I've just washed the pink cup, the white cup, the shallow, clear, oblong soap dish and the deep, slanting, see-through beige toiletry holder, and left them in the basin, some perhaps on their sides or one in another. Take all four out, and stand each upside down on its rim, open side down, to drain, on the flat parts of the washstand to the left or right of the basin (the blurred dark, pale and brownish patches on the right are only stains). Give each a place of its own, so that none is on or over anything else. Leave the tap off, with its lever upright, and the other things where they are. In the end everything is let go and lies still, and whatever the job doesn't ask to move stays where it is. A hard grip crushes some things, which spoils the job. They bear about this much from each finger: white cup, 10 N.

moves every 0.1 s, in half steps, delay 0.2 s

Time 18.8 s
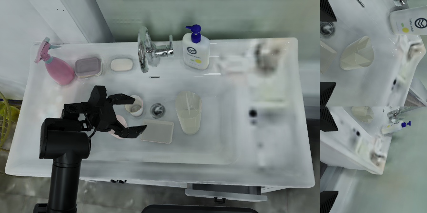C568 R610662277470557576593498538108e592678181 L464717325571569516532489406108e404686233

L553570483498536530500e508484559
L537568482500534532500e507482553
L521566483500532532500e507482547
L509562485500528532500e507482543
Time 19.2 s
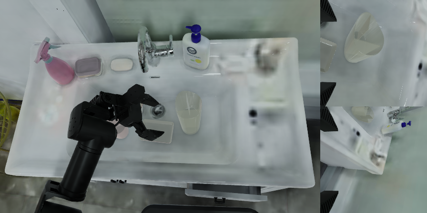C568 R610662277470557576593498538108e592678181 L473730322558581502512493401108e406683243

L497556488500526530500e504482538
L491550487500524528500e502482532
L482544493502520526500e502484526
L480536493501518522500e501486522
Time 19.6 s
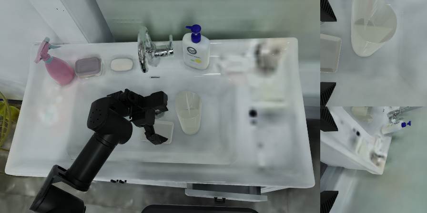C568 R610662277470557576593498538108e592678181 L474741320539592493495494400108e407680251

L480528495501514518500e501488518
L482520499501508512500e499492512
L490512499499506508500e500496506
L494506502e500498504
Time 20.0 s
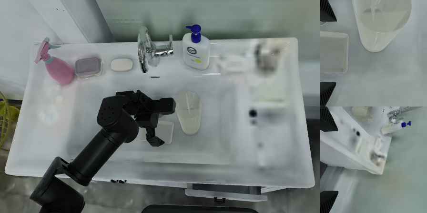C568 R610662277470557576593498538108e592678181 L470747318526596491486494401108e407678255

hold
hold
hold
hold
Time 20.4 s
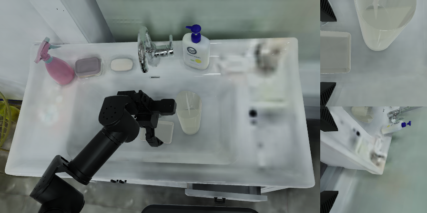C568 R610662277470557576593498538108e592678181 L469748319525596490485494401108e408678256

L504518498e506506496
L512554495e518512495
L513566491e520514495
L505540486e512508497
L500512494
hold
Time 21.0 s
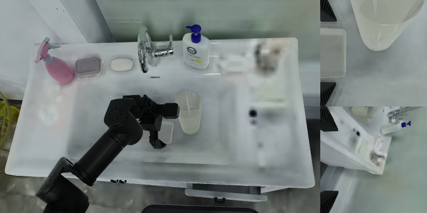C568 R610662277470557576593498538108e592678181 L471757317524596490485494401108e410679255

hold
hold
L500500500500500500469
L500500500500500500469
L500500502500500500473
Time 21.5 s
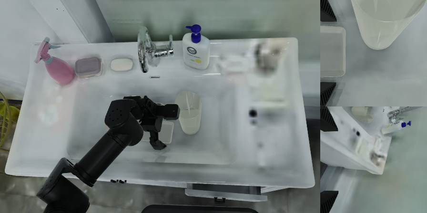C568 R610662277470557576593498538108e592678181 L471757317524596490485494401105e411679255

L500500502500500500486
L500500500500500500488
L500500500500500500488
L507458490497508488488e484492499
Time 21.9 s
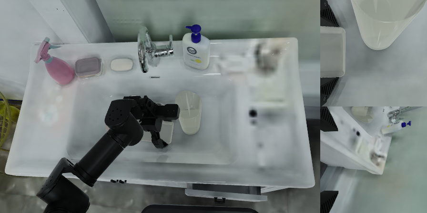C568 R610662277470557576593498538108e592678181 L472756317526596489483493402090e408678255

L512380471492524469490e454478495
L504354474494530468490e446472495
L496414494501516482490e472484498
L500476500502504496490
L500500498
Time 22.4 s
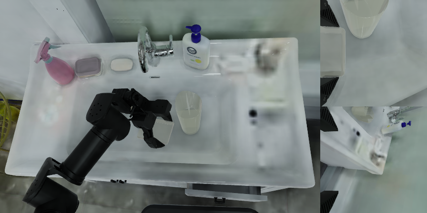C568 R610662277470557576593498538108e592678181 L473736313539590481469493405090e404676254

hold
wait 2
L525490492499502492490e506508496
L592462472496506466490e527526486
L664414446494510435490e550550467
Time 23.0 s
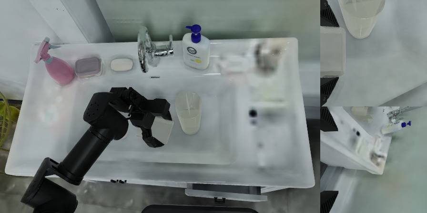C568 R610662277470557576593498538108e592678181 L474736312540590481468494405090e406678253

L695364434495508414490e571564448
L676320439496500400490e583568429
L627298456496492398490e585562419
L565308480496484408490e579548419
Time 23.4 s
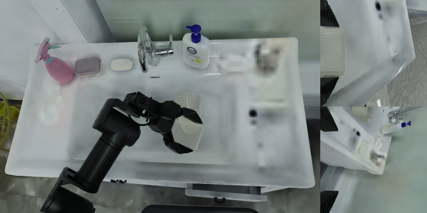C568 R610662277470557576593498538108e592678181 L513704299586545475465513407090e419688243

L516346499497480426490e565534430
L494408506497484454490e539518452
L492464503499492482490e515506479
L496490502
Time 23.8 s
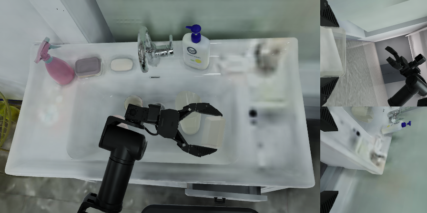C568 R610662277470557576593498538108e592678181 L518679297598504483483523404090e429694233

L498496502
hold
hold
R496504504500498500500e498502502
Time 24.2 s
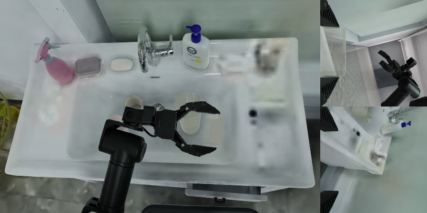C568 R610662277470558576593498538108e592678181 L518677297599502484484523404090e430695231

R487514513500492500500e496506506
R472526526500484502500e491510511
R455540541502476504500e487516517
R437550552504468504500e481520521
R414558559506462506500e476524525
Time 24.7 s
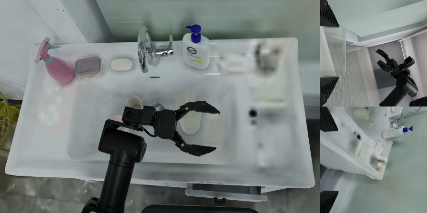C568 R605666282462557573588498547108e591680183 L518677298599502484484523404090e430695231

R394562563508458506500e472524528
R372562562511454509500e468526532
R354558559513450509500e466526534
R338552552515450511500e466524536
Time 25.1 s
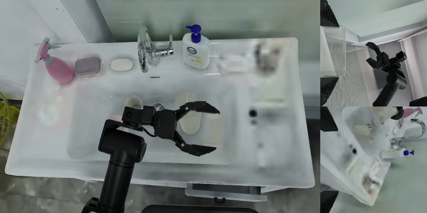C568 R585678294441552562571497571108e585684188 L518677298599502484484523404090e430695231

R329542541519452511500e464522534
R324532527521452513500e460520530
R327520513521454513500e462518530
R338512502521460513500e466514526
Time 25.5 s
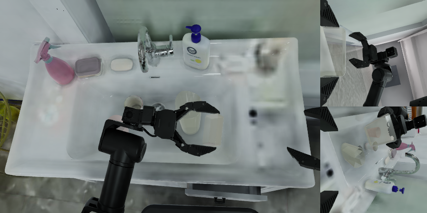C568 R548687302417538541540488591108e578689194 L518677298599502484484523404090e430695231

R354504493519466513500e469512520
R379500486515472511500e475510518
R411496486511478509500e481506515
R446498491508488504500e489504509
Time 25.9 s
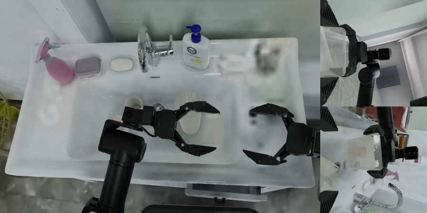C568 R521688301407527525520478596108e573691198 L518677298599502484484523404090e430695231

R478500497e494502504
R494500500
hold
hold
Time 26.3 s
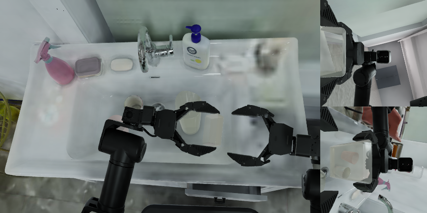C568 R517687300406525523517476596108e570692200 L518677298599502484484523404090e430695231

hold
R473506508e492502507
R427516521e475508518
R411514520e469508522
R445504507e481504515
R484498501
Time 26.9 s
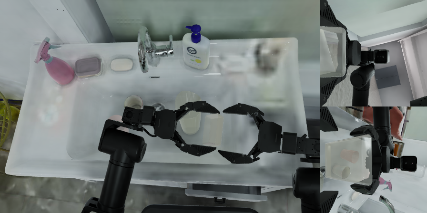C568 R506690303406525523517476596108e568692201 L518677298599502484484523404090e430695231

hold
hold
hold
R500498504500500500469
R502498506500498500469
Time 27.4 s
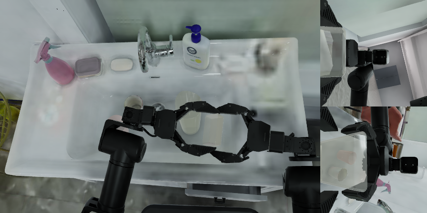C568 R504690303406525523517476596106e567692202 L518677298599502484484523404090e430695231

R502500504500498500473e530496506
R500500502500500500485e528496502
R502502500500500500488
R502502500500500500487
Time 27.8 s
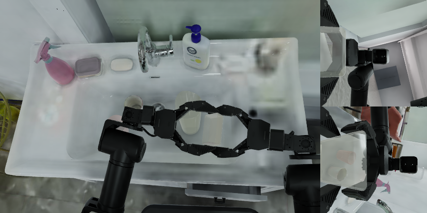C568 R504690304406525522516476596090e569692203 L518677298599502485485523404090e430695231

R502500500500502500487
R502500500
L502500498500502500518
L502500498500500500518
L500500500500500500516e476496506
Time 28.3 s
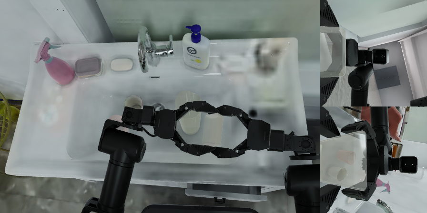C568 R504690304406525522516476596090e570692202 L518677297599502484484523404096e429695231

L498500504500498500508e476494506
L498504504
hold
hold
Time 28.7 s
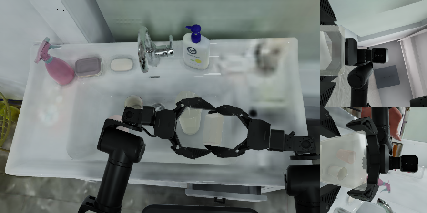C568 R504690304406525523517476596090e570692202 L518677297599502484484524404108e428694232

hold
hold
hold
R528536508507494476490e531494516
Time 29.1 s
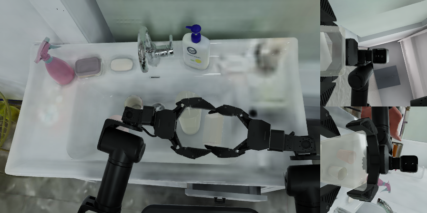C568 R504690304406525523517476596090e573691203 L518677298599502484484523404108e428694232

R595598526520488433490e585480543
R624604536523486423490e597472550
R577550523511492459490e554482529
R519510509503498490490
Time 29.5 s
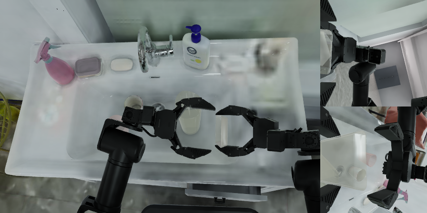C568 R519705307418554521500464593090e579690206 L518677298599502484484523404108e427694232

hold
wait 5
R500498500504496494490e508498504
R502500500517486477490e527488516
R508500499535472454490e552474531
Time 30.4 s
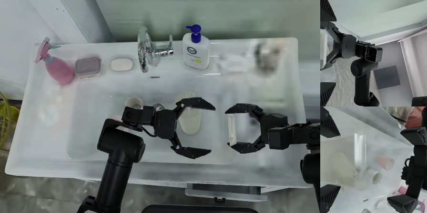C568 R521706308421558521496462592090e586687211 L518677298599502484484523404108e427694232

R516502497548458435490e575460543
R528506494557446423490e589442552
R549512489557440415490e595426550
R571518486556438409490e593414546
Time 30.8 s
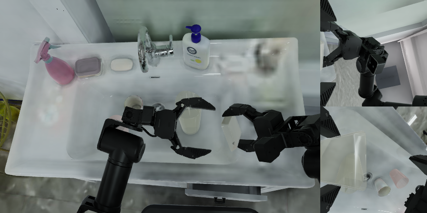C568 R525708308445580525453446570090e598680217 L518677298599502484484523404108e427694232

R589518486550438411490e586408537
R599516486539442416490e574406529
R599510490531452428490e561414520
R583502491521466445490e544430509
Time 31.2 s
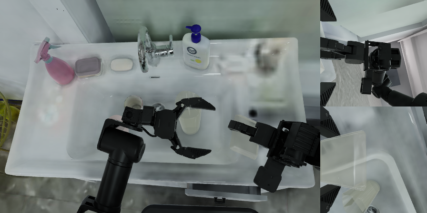C568 R543712306487590541406476523090e614664223 L518677298599502484484523404108e427694232

R555500493512480467490e526456504
R522498495503492486490e510482503
R504498498
hold
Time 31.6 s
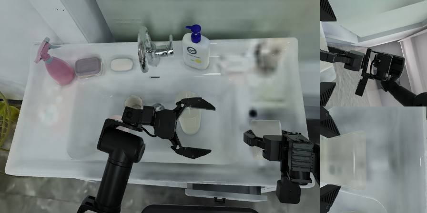C568 R554712304503587549400500506090e621654225 L518677298599502484484523404108e427694232

hold
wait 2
R500514500e498504496
R498544502504500500490e495514486
R494570498506500502490e494522476
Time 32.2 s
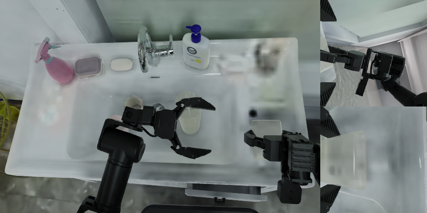C568 R554714305503586550400501506090e620655224 L518677298599502484484523404108e427694232

R495566486e494520476
R499536486e497510488
R498510496
hold
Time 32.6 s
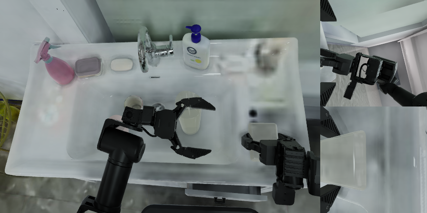C568 R554723304502586551400500505090e620657222 L518677298599502484484523404108e427694232

hold
hold
R502500500500500500518
R502500500500500500518
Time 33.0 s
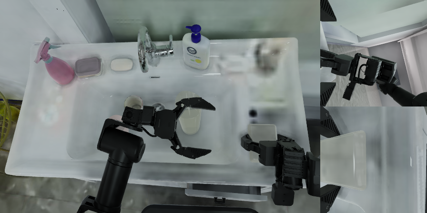C568 R553723304502586551400499505091e619657222 L518677298599502484484523404108e427694232

R502500500500500500516
R500500500500500500508
hold
hold
